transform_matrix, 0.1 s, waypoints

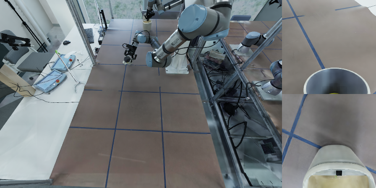R 348 -807 157, 11 -23 -97, 90 44 0, 13. L 566 25 93, 39 50 -77, 87 -48 13, 81. Camera 376 1122 1023, 2 -57 -82, -100 -4 0
right matrix: -0.421 0.900 0.112 0.348 0.869 0.435 -0.234 -0.807 -0.260 -0.002 -0.966 0.157; gripper: 0.013
left matrix: 0.305 0.868 0.392 0.566 0.719 -0.480 0.503 0.025 0.624 0.129 -0.770 0.093; gripper: 0.081

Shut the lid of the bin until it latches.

right matrix: -0.406 0.907 0.112 0.347 0.876 0.421 -0.236 -0.804 -0.261 0.002 -0.965 0.188; gripper: 0.014
left matrix: 0.371 0.702 0.608 0.581 0.455 -0.708 0.539 0.010 0.809 0.077 -0.582 0.085; gripper: 0.041
